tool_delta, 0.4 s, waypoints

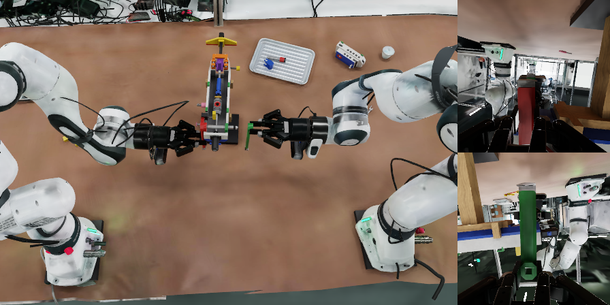R 80 960 544, -100 -1 4, -4 -9 -100, 26. L -81 1036 543, 100 4 -3, 3 11 99, 24. Camera 1221, 0 90 43, 100 0 0

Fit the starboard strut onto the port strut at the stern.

R505500515501500501474 L500500500500500500476
